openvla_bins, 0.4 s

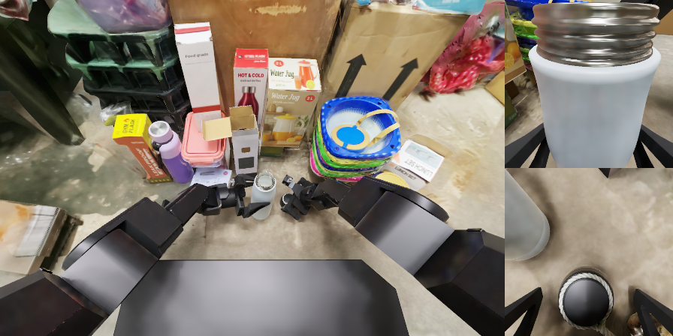R 139 115 829, -45 18 87, 52 -74 43, 94. L 32 77 694, 95 -11 28, 24 84 -49, 73. Base. Camera 805, 1 -51 -86

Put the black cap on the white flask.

127 129 128 127 127 128 129 128 128 128 128 128 128 80 128 128 128
